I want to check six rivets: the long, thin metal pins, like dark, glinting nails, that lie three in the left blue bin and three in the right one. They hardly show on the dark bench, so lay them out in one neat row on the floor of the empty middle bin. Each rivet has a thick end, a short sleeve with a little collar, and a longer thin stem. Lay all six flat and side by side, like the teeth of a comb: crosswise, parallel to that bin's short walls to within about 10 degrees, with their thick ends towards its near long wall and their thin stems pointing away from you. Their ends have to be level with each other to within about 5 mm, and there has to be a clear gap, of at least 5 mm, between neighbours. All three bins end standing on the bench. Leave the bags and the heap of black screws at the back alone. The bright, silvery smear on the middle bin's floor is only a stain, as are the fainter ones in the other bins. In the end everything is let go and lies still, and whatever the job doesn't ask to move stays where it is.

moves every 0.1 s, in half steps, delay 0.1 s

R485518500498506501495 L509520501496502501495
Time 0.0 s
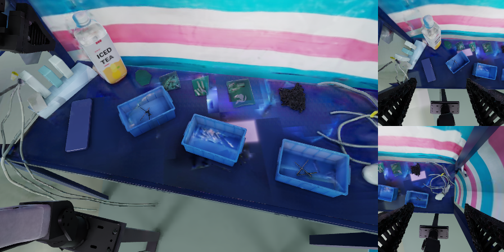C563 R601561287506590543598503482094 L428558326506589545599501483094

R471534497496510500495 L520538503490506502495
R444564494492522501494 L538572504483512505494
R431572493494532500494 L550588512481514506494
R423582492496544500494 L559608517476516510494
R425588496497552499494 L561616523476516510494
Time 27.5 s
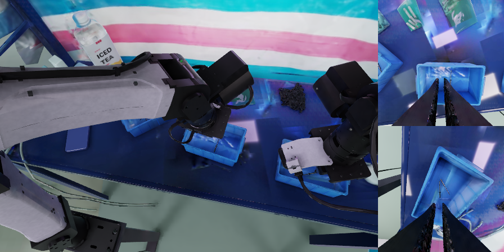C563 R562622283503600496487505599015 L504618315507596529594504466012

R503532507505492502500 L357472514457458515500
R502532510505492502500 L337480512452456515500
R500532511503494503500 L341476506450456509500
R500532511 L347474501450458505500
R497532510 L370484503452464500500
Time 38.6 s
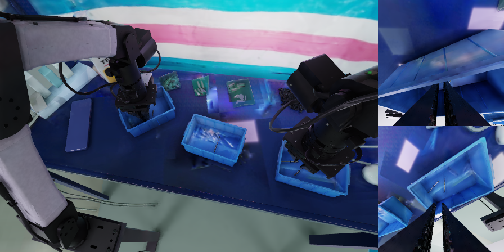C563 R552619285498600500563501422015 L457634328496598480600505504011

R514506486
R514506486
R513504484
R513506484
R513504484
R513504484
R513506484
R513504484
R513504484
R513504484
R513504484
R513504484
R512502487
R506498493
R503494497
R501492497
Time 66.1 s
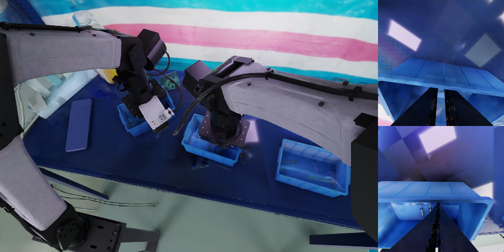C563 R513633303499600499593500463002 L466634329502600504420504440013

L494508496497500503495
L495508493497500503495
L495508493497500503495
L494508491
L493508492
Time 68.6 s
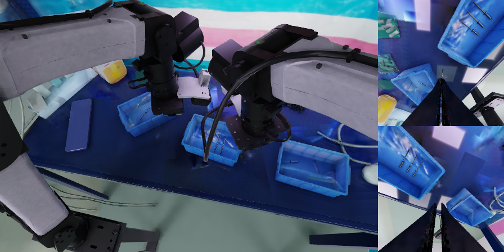C563 R530615294509599495591494540011 L484618320494600500521502402003

R569474485515390505500 L565470457506376498500
R567478490516390507500 L562488462502376499500
R565484491516388507500 L560506467500378500500
R560500500516388507500 L553518481500398500500
R557512507517386506500 L548520491503420497500
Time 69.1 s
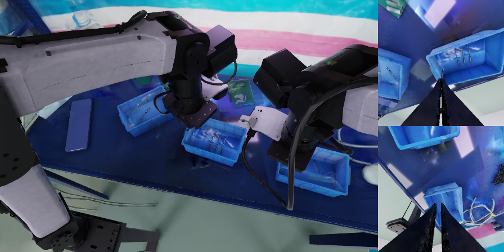C563 R547615288509600501550495586011 L494619312492600498578505438003

R537522522517408506500 L538504504506448493500
R519524531516428509500 L532488511509468490500
R498510533515454511500 L523480510507482491500
R491498525515472511500 L521478509507490491500
R487492516511484511500 L518478508506494493500
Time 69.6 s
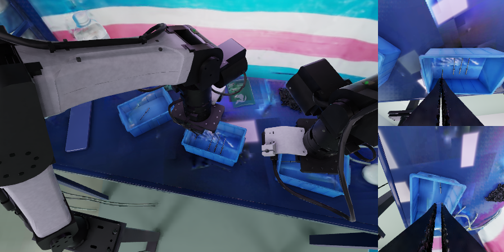C563 R555621290507599507508492599011 L496624311491600496592507461003

R490494506507490508500 L518478508506498493500
R491492504506494509500 L517478506506498493500
R490492502506496509500 L517478506506498493500
R492492501506496509500 L517478506506498493500
R492492501506496509500 L517478506506500493500
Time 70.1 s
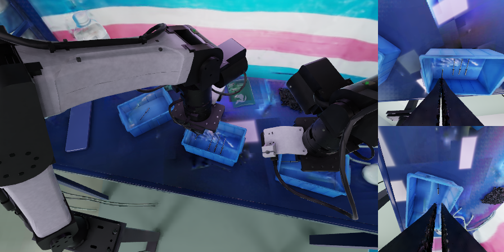C563 R555621290507599508504491600011 L497624311491600496592507462003

R492492501506498509500 L517478506506500493500
R492492501504498509500 L517478506506500493500
R492492501504498509500 L516478507506500493500
R492492501506498509500 L516478507506500493500
R492492501506498509500 L516478507506500493500
R492492501506498509500 L516478507506500493500
R492492501504498509500 L516478507506500493500
R492492501504498509500 L516478507506500493500
R492492501504498509500 L513480506504500494500
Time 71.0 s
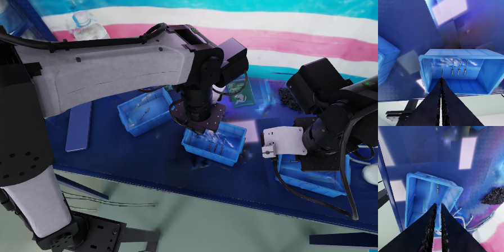C563 R555621291507599509503491600011 L497623311492600497592506462003

R492492501504500509500 L508484503
R491492499504500509500 L503488503
R491492499504500509500 L501490502
R491492499504500509500 L500490500
R491490499504500509500 L500492500
R491490499504500509500 L500492500
R491490499504500509500 L498492501
R491490499504500509500 L498492501
R492510501504500509505 L500512496502494499500
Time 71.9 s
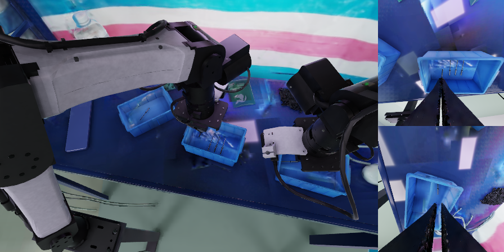C563 R555621291506599509503491600011 L499622312493600498592506462003

R492528501503500507505 L503530492502492499500
R493530505504500505500 L502536488502492499500
R492532507 L497544486498492501500
R491532510 L496542489498492501500
R492534507 L496540491498492501500
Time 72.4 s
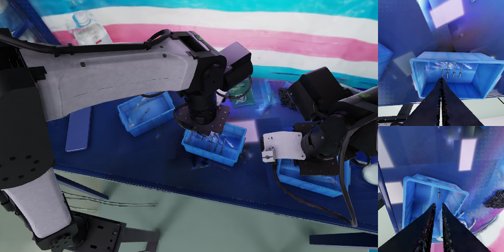C563 R555625290504599511503489599015 L500625311495600499594504465003

R492528507 L496536489497494503500
R493528505 L494536490497496503500
R493528503 L492538490498498505500
R496530500 L487542490496498506500
R496526500 L487538490496498506500
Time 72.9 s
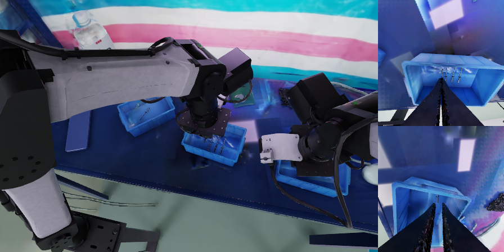C563 R554629291504599512503488599015 L501628310497600500595503468003

R494524500 L486536491496498506500
R494522500 L486534491496498506500
R495522498 L486532491496500506500
R494522496 L485530489494500507500
R494518496 L485528489494500507500
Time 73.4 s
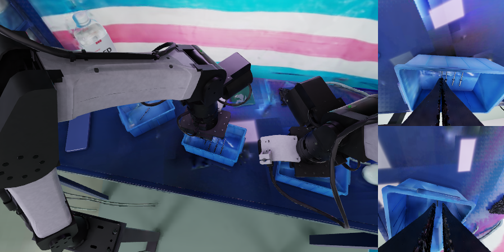C563 R554631291504599513503487599015 L501630310497600500595503469003

R495516498 L485526489494500507500
R494516496 L485524489496500506500
R496516495 L483524490496500506500
R496514495 L483522490496500506500
R496514495 L483522490496500506500
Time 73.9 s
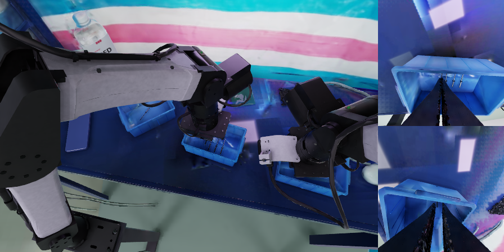C563 R554631292504599513503487599015 L502631310497600500595503469003

R496514495 L485520489496500506500
R496514495 L485520489494500507500
R496514495 L485520489494500507500
R496512495 L485520489496500506500
R497508497 L486520491496500506500
R497504499 L486520491496500506500
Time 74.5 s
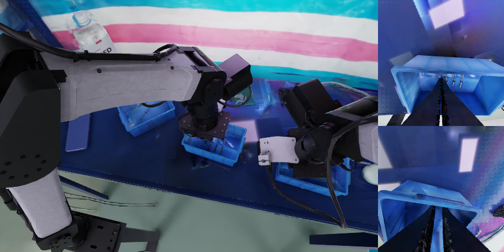C563 R554633291503599511503489599015 L501631310497600500595503469003

L486520491496500506500
L486520491496500506500
L485520489496500506500
L485520489496500506500
L485520489496500506500
L485520489496500506500
L485520489494500507500
L486516491496500506500
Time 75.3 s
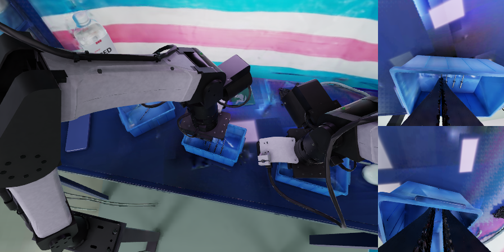C563 R554633291503599511503489599015 L501632310497600500595503469003

L491512495
L491510495
L491508495
L493508494
L494508496
R500506500500500500495 L491508499
R500510500500502500495 L489508500
R500510500500500500495 L487508501
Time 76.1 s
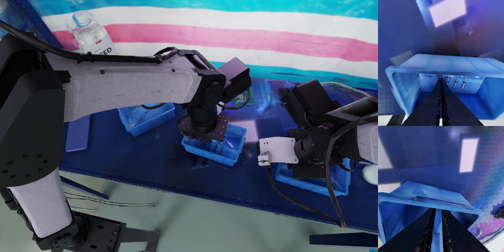C563 R554633291503599511503489599012 L501633310496600499595504469003

R500510500500500500495 L489508500
R501508502500500500495 L490506502
R501508502500500500495 L492506501
R501508502 L492506501
R500508500 L492506501
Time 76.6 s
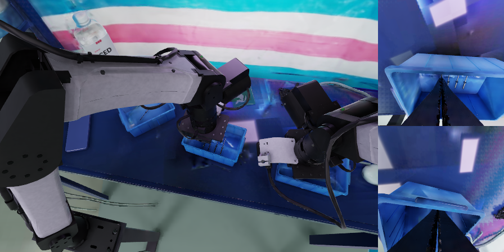C563 R554634291503599511503489599002 L500633309495600499595504469003

R500508500 L490506502
R500508500500500500507 L490506502
R501508502 L492506501
R500508500 L494504500
R498508501 L494504500
R498508501 L494504500
R500508500 L494504500
R501508502 L494504500
R501508502 L494504500
R500508500 L496504500
R498508501 L496504500
R498508501 L496502501
R500508500 L496502501
R501508502 L496502501
R501508502 L496502501
R501508502
R498508501
R498508501
R498508501
R501508502
R501508502
R501508502
R500486496 L499502503500500500514
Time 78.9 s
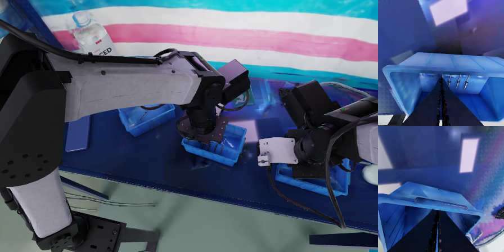C563 R554634291503599511503489599002 L500634309495600499595505468003

R503464492 L498502501500500500508
R507424484500506500500 L500478500
R510384477500510500500 L501452502
R500366483501538502500 L499408503
R493372488501564502500 L497364503502502499500
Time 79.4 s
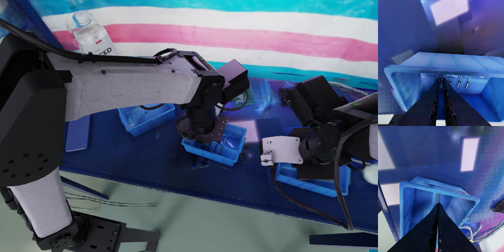C563 R554626289503599510507490599003 L499633309494600498595505468011

R478408487494586500500 L458356519509508494500
R465434488488598498500 L414362528515512494500
R454458497487604499500 L367402540517516495500
R449478507486608497500 L349444548518520497500
R449488512488610498500 L348478550519524499500
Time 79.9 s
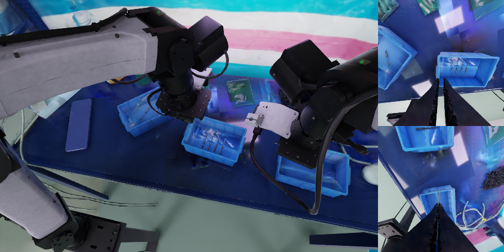C563 R545612291502600506553493585003 L488615316499600503594502466011

R444488516493612499500 L363486561523528493500
R440486518496612500500 L392496574530532488500
R439486520496612501500 L414504580533532485500
R438492518496610501500 L457512569529530486500
R438496516495610504500 L488512561524524486500
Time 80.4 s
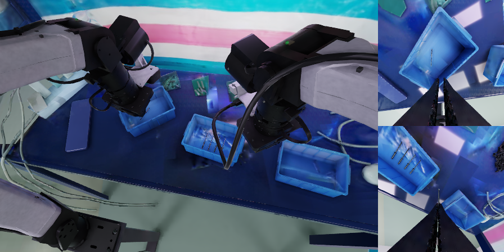C563 R531614296503600500593497536003 L458620325499600508591505458011

R439508514497610503500 L516496545523520487500
R441516515498610505500 L523490532516514487500
R453524512499588503500 L519488520512508491500
R458526515501566502500 L517488515507504491500
R470512516505542502500 L513488512506502493500
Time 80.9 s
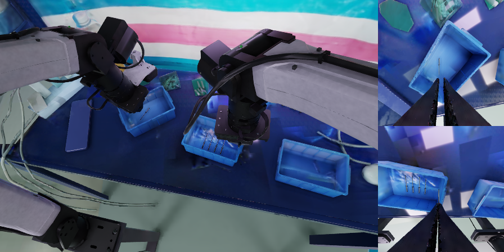C563 R520619298501600496597498477003 L457622331503599515587505451011

R477496518508524503500 L513488510505502491500
R485484517508512503500 L513488510506502493500
R490484517507506501500 L513488510506502493500
R491484514507504501500 L513488510506500493500
R491484514507502501500 L513488510506500493500
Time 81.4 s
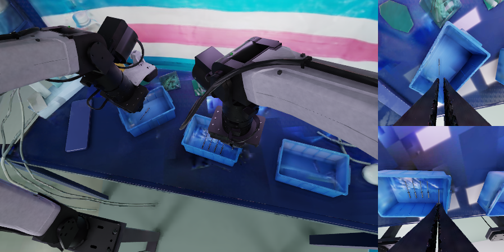C563 R518622298500600496593499464003 L457622331503599515587505450011

R493484514 L513488510506500493500
R493484514 L513488510506500493500
R493484514 L513488510506500493500
R493484514 L512488508506500493500
R493484514 L511490506504500494500
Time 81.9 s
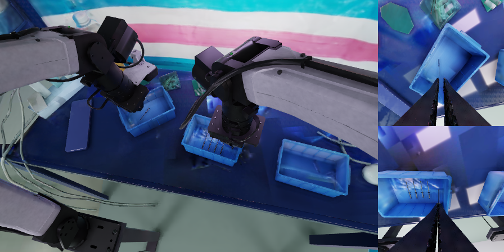C563 R518622298500600496593499463003 L457621331504599516587505450011

R492484512 L508490503504500494500
R496488510 L507490501
R500494504 L505492502
R501496502 L504492500
R501496502 L503492501
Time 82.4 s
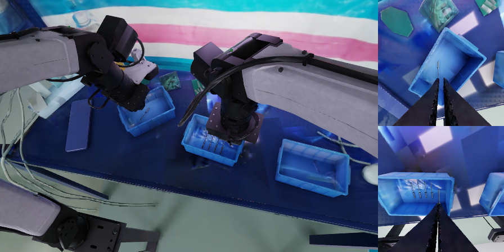C563 R517621300498600498593501463003 L458621332505598517586504450011

R501496502 L502492499
R501496502 L502492499
R501496502 L502492499
R501496504 L502492499
R503496503 L502492499
R505498502 L503492501
R506500500 L503490501
R506500500 L501490502
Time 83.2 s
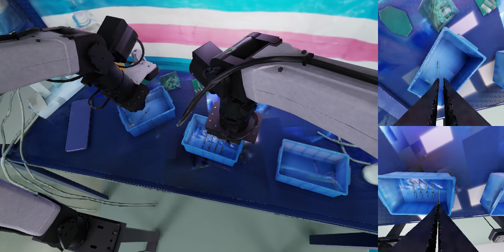C563 R516620300498600498593501463003 L458621332506598516586503450011

R507498501 L501490502
R501520497 L501512508504498509505
R498538494 L499528513504496516505
R498544494 L497534514503496518500
R503554490 L494544513501494523500
R505552491 L494546511501494523500
R505548491 L493540514503494523500
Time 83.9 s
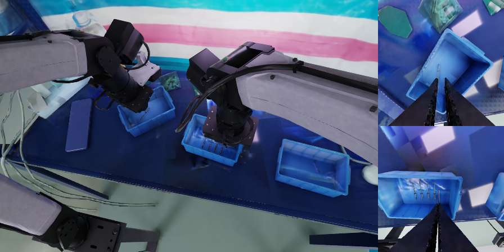C563 R515624300497600499593502464003 L459625333501598517587508451015

R506538493 L492530512503494518500
R508536493 L491526510502494516500
R509536494 L492526507502496514500
R510538492 L495528504501498513500
R512536491496502495500 L495526504500498511500
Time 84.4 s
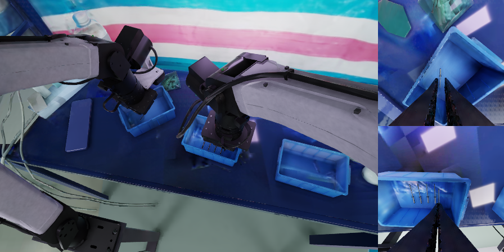C563 R514628300497600500593503463003 L458629335495598518587513453015

R513532490496500495500 L494524502500498511500
R512530491 L494526500500498511500
R513530490 L493526499500498511500
R513528490496500495500 L493524499500498511500
R513526490496500495500 L495520498499498509500
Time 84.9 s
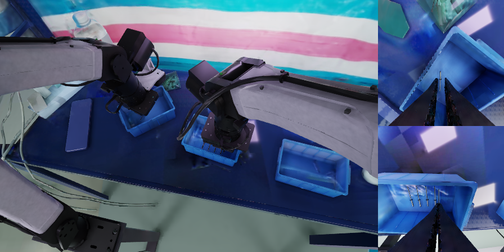C563 R514630300497600500593503463003 L458631335495598519587514453015

R513524490496500495500 L495518498499498509500
R513522490496500495500 L495516498497500510500
R514522488496500495500 L495516498497500510500
R514522488496500495500 L495516498497500510500
R514520488496500495500 L495514498497500510500
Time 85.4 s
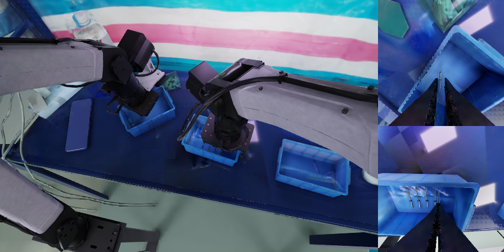C563 R513631300497600500593503463003 L458631335495598519587514453015

R513520490496500495500 L495514498499500509500
R513518490496500495500 L495514498499500509500
R513518490496500495500 L495514498499500509500
R513518490496500495500 L495514498497500510500
R513518490496500495500 L495514498497500510500
R513518490496500495500 L495512498499500509500
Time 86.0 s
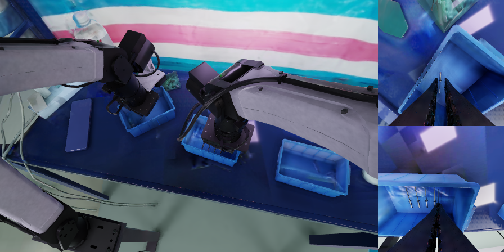C563 R514631300497600500593503463003 L458632335495598519587514453015

R513518490 L495508498499500509500
R510514494 L496508500499498507500
R506506498 L496508500499498507500
L496508500499498507500
L495508498499498507500
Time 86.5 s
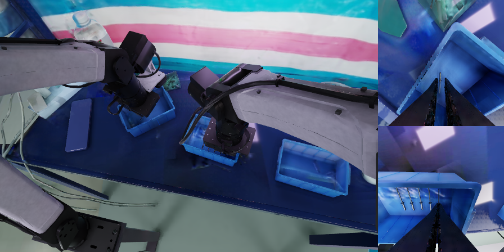C563 R515633298499600498593501463003 L458632335494598519587515453015

R504500500 L496508500499500507500
L496508500499500507500
L496508500499500507500
L496508500499500507500
L496508500499500507500
L497506499
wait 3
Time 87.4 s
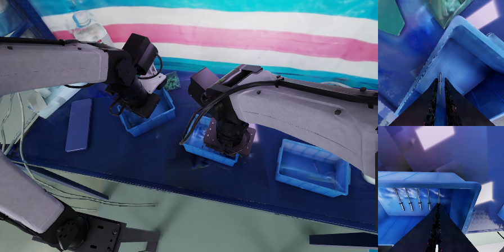C563 R515634298499600498593500463003 L458633335491598518586517453015

hold
R499498503502500499514 L500504500500498500495
R499498503502500499508 L500512500500498500495
R499476503 L498510501500498500495
R499452503 L498510501500500500495
R501408502 L498510501500500500495
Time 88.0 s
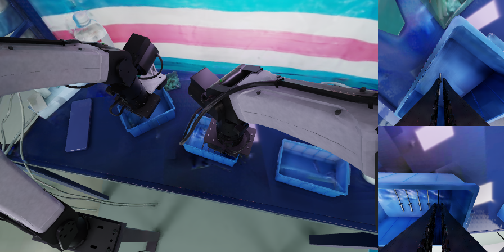C563 R515633298500600498593500463011 L458633335491598519587517453007

R503366501 L498510501
R537350490 L498510501
R575348472 L498510501
R620380454 L498510501
R650418449 L497510499
